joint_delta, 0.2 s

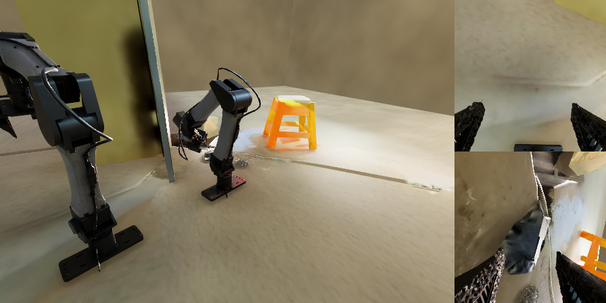R joints 3 73 34 -22 41 -27, 275 -328 94, 39 -64 -66, 15 -66 73, 58. L joints 12 78 99 -85 5 10, 276 273 312, 45 1 -89, 1 -100 0, 94. Camera -551 289 509, 66 -64 -40, -69 -72 0

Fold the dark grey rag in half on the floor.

R413412549397386547515
